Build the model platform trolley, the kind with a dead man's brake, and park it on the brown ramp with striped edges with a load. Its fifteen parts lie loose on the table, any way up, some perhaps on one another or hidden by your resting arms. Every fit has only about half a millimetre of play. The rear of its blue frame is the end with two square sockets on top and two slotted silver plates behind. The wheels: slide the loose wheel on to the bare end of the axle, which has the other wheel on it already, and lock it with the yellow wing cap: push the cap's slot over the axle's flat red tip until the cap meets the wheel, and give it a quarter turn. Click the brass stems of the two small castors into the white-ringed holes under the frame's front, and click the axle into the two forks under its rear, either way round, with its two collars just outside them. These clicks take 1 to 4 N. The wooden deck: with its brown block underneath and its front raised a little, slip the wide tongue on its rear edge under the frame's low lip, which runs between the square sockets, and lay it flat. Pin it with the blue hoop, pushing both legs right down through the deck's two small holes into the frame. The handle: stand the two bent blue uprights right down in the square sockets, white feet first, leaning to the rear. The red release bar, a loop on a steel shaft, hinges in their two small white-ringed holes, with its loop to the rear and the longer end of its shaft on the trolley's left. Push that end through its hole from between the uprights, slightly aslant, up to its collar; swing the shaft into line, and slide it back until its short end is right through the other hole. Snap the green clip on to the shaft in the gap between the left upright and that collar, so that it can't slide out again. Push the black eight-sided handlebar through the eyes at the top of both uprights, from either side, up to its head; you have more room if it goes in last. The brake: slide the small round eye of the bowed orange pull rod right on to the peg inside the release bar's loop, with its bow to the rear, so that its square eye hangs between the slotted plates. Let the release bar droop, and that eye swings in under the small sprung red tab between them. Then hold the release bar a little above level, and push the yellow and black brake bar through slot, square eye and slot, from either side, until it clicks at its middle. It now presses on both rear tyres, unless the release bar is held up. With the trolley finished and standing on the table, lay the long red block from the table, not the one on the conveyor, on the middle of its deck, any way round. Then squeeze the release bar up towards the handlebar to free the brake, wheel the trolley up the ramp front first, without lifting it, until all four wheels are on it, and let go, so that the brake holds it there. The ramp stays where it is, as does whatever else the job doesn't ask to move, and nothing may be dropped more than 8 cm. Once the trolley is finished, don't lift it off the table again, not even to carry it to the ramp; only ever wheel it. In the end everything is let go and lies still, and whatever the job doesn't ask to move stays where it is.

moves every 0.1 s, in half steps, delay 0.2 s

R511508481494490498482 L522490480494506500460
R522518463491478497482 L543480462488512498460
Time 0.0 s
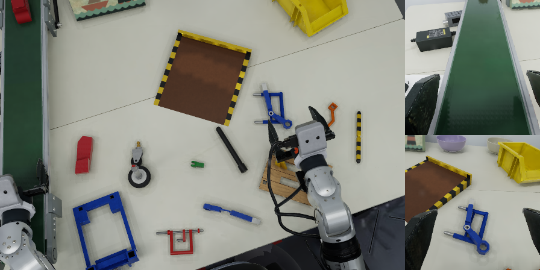C570 R543713337474519595596491528082e567712250 L409716310477528593597502523082e449705233

R525514460491476497490 L548474460488514498460
R524508462494476498500 L562476475492514497478
R525508460492474497500 L572490481492512497490
R527510461492476497500 L573494486492510497500
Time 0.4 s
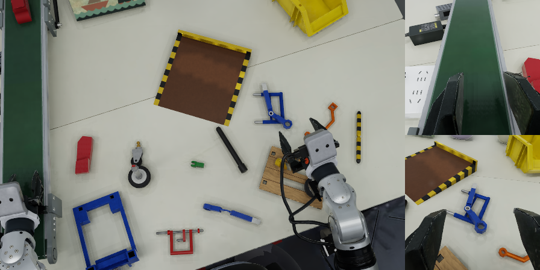C570 R547717330463526589591491541064e573710246 L416714304483535592599504516029e449706228

R529512461491476497500 L576498489492508497500
R530514458491476497500 L578504490492508497500
R531514460492476497500 L577508491492508497500
R532512458492476497500 L577510493492508499500
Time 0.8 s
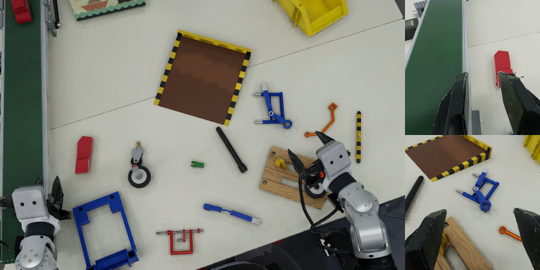C570 R551720323451532581584491554064e578706241 L428713302488538592599504511027e451708225

R536514458491476495500 L580514497492508499500
R536512460491478495500 L576516495492508499500
R535512461491478497500 L577518498492506499500
R536514460491476497500 L577520500492506499500
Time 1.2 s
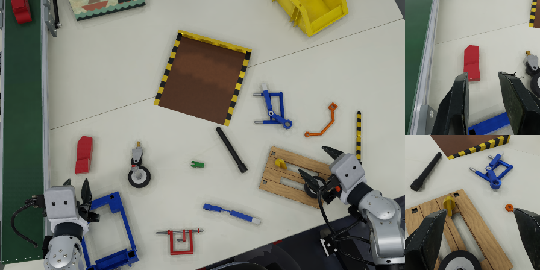C570 R555724314440538570574493567064e582701237 L442715301493542591600504506027e455711225

R535514461491478495500 L572520500492506499500
R528508474495488496500 L547514500494504500500
R524506479497490497500 L540514501
R524506481497492497500 L535514502
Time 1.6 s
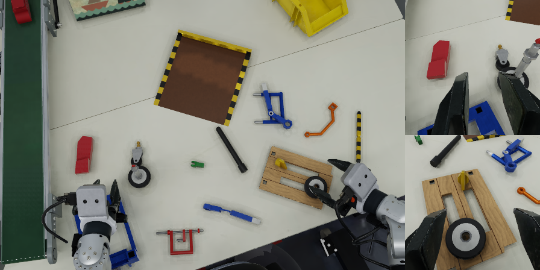C570 R559726307430543557562496578064e585698236 L456717302498545589600503501027e461714228

R526506482495492496500 L537512503496502501500
R523504483495494496500 L530512500
R522504487497494497500 L525512501
R519502490 L522510499e501500498
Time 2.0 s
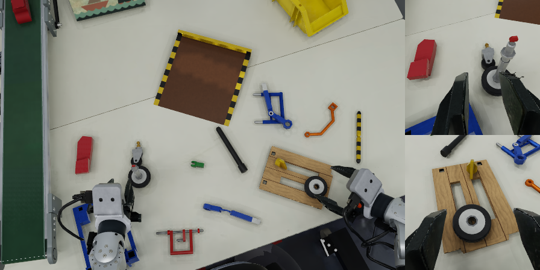C570 R561728303427545551557498582064e586697235 L461718302498547588600503501027e464716229

R518502492499498497500 L520510499498502499500e499500497
R518502492499496497500 L527510501497506497500
R520504490497496497500 L525508502
R518502492 L521508501
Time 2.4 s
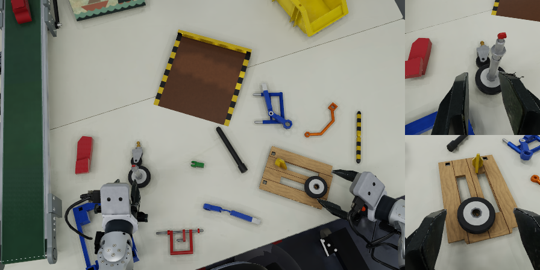C570 R562729301425546548553499585064e586696235 L464719302497547588600505501027e464716229

R514498496 L513508498
R513498500 L509506499
R513498500 L507506498
R513498500 L507506498
